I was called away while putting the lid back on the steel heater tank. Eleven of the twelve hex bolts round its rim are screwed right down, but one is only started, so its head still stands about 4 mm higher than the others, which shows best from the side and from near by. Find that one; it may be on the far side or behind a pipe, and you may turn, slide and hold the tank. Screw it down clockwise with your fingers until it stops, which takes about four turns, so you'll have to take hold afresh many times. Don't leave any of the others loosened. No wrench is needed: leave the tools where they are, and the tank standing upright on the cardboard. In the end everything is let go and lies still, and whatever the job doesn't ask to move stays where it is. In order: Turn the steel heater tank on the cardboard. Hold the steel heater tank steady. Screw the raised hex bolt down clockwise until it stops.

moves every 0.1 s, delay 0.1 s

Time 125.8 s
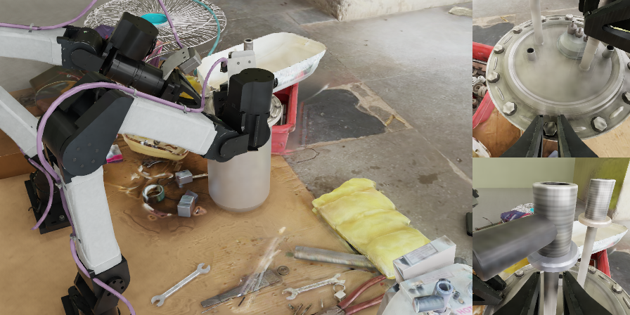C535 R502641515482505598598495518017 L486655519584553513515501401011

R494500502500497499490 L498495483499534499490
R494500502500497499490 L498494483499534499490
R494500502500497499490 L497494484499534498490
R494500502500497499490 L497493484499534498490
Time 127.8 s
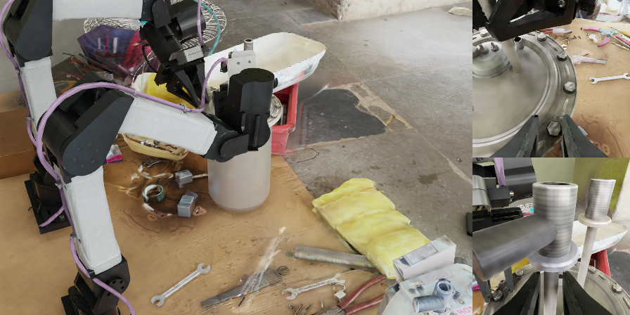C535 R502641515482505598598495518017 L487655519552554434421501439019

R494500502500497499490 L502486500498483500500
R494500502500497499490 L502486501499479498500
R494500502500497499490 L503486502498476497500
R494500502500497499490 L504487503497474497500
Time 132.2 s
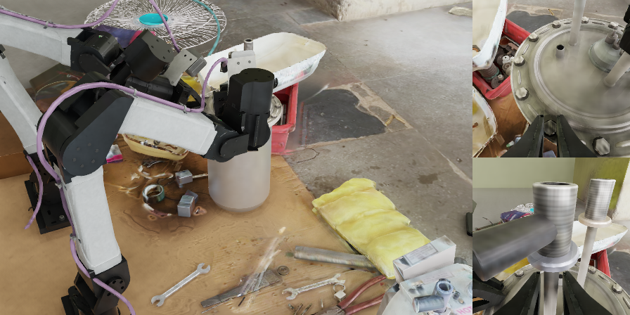C535 R502641515482505598598495518017 L486655519571553546554501416010

R494500502500497499490 L506495487500531498491
R494500502500497499490 L505494486500532498491
R494500502500497499490 L504494485501533497491
R494500502500497499490 L504493485501533497491
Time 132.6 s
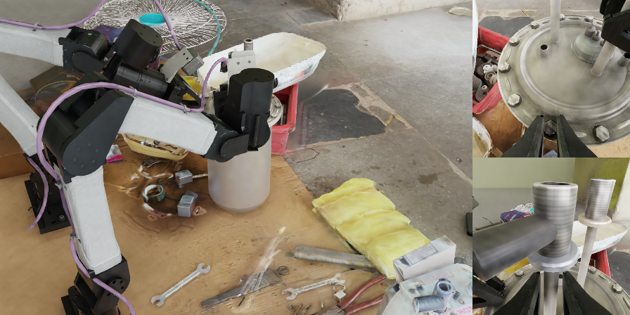C535 R502641515482505598598495518017 L486655519580554528533500406010

R494500502500497499490 L502494484501533497491
R494500502500497499490 L501495484500533498491
R494500502500497499490 L500494484500533498491
R494500502500497499490 L499494484500533499491
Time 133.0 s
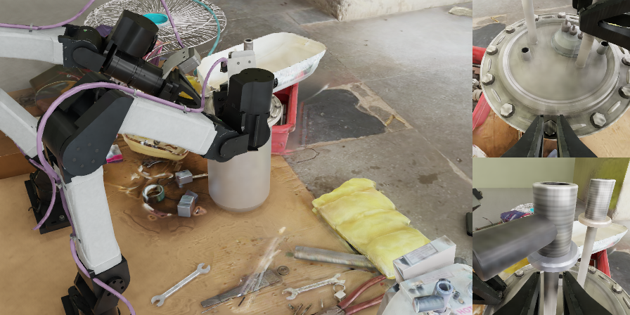C535 R502641515482505598598495518017 L486655519584554507508500400010

R494500502500497499490 L498493484500533498491
R495500502500497499490 L498492485500533498491
R495500502500497499490 L497491485500533497491
R495500502500497499490 L497491486500533497491
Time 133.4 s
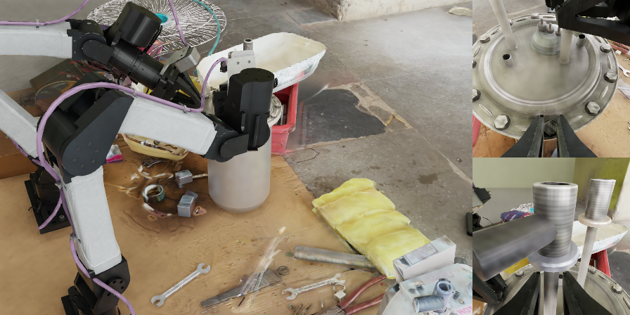C535 R502641515482505598598495518017 L486655519583553485482500402010

R494500502500497499490 L496490487500532496491
R495500502500497499490 L496489487499532496491
R495500502500497499490 L496489488499531495491
R495500502500497499490 L496488489499531495491
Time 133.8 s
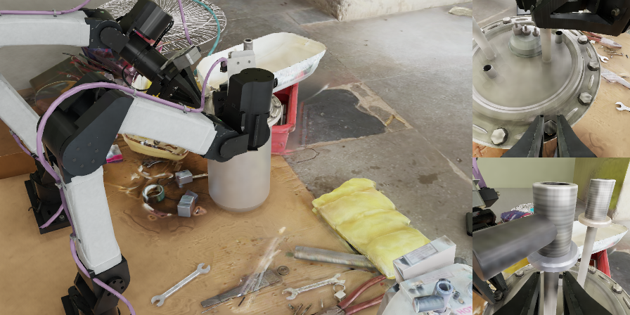C535 R502641515482505598598495518017 L486655518578553466461500408010

R495500502501497499490 L496488489499530494491
R494500502501497499490 L496488490499529494491
R494500502501496499490 L496488491498528494491
R494500502500496499490 L497487492498528494491
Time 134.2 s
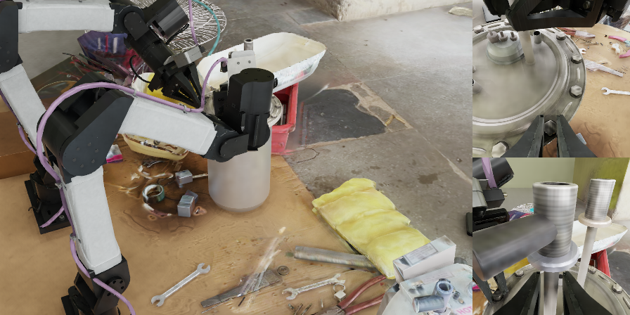C535 R502641515483505598598495518017 L486655518565554446436499423010

R494500502500496499490 L498488493497523495491
R494500502500496499490 L498488494496518495491
R494500502500496499490 L501487496497510494514
R494500502500496499490 L503485498498505493508
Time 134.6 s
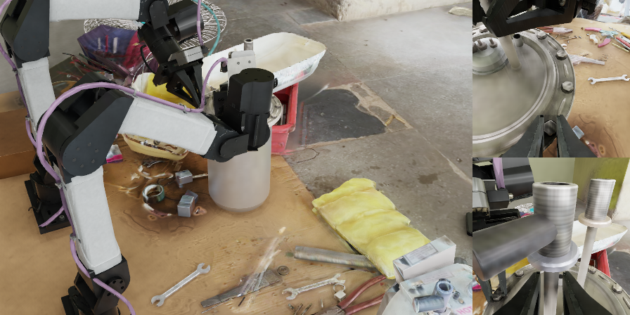C535 R502641515483505598598495518017 L486655518553555435423499437010

R494500502500497499490 L503487500498499496509
R494500502500497499490 L502489501499496499500
R494500502500497499490 L502488501498489500500
R494500502500497499490 L502486500498484500500
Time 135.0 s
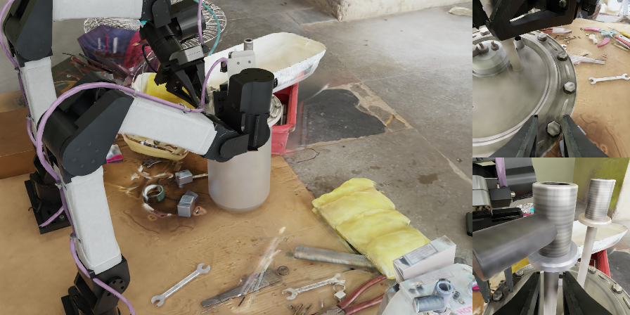C535 R502641515483505598598495518017 L487655519553554435422500437019

R494500502500497499490 L502487500499479499500
R494500502500497499490 L504488502499476498500
R494500502500497499490 L505491502498474498500
R494500502500497499490 L506491505498473498500
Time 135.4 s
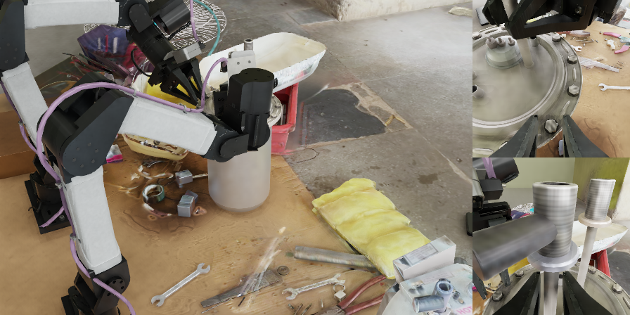C535 R502641515483505598598495518017 L486653519563555445434501425019

R494500502500497499490 L507491507498473498500
R494500502500497499490 L507490508498472497500
R494500502500496499490 L507490508498472497500
R495500502500497499490 L506490508498472497500
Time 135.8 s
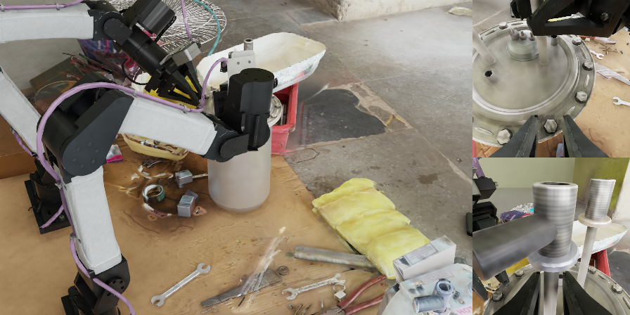C535 R502641515483505598598495518017 L485653519576555465458501409019

R494500502500497499490 L506489510499471497500
R494500502500497499490 L504491511499471497500
R494500502500497499490 L503491511499470497500
R494500502500497499490 L502492512499470496500
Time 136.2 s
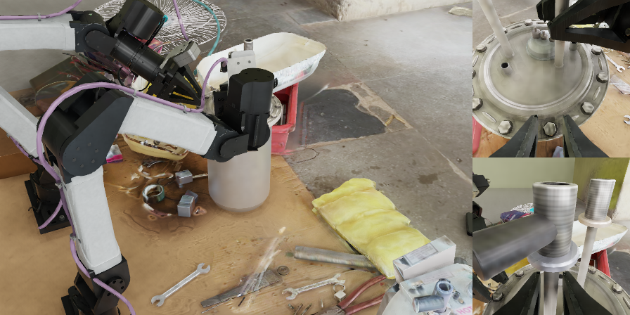C535 R502641515483505598598495518017 L486653518583554485482501402019

R494500502500496499490 L502491512499470496500
R494500502500497499490 L501491514499469496500
R494500502501497499490 L499492514500469498500
R494500502500497499490 L497495513500469500500
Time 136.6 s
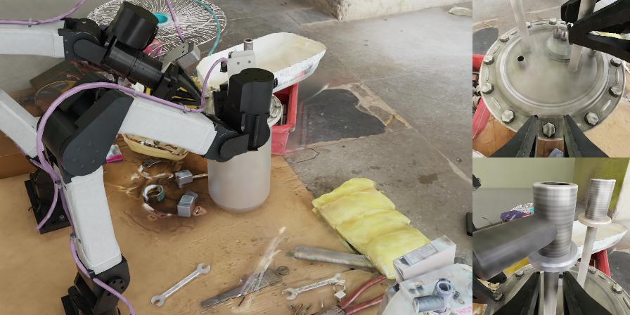C535 R502641515483505598598495518017 L486652518584554506506500400019

R494500502500497499490 L496494513500469499500
R494500502500497499490 L496493514500469499500
R494500502500497499490 L497489514501469497500
R494500502500497499490 L498485513501470496500
